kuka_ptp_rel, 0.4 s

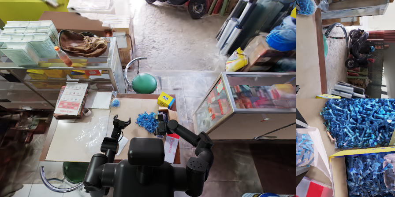R joints -41 -33 72 -87 -127 41 -71, 350 -108 48, -1 0 -100, 8 -100 0, 63. L joints 20 9 -2 -107 7 10 -5, 466 210 160, 95 -18 -24, -18 -98 4, 107. Camera -13 -4 1361, 48 1 -88, 5 -100 2

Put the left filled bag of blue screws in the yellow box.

R: PTP_REL {A1 -2.75, A2 -4.41, A3 -3.80, A4 -11.73, A5 -12.30, A6 -2.16, A7 -12.73}
R: GRIP(22.2)
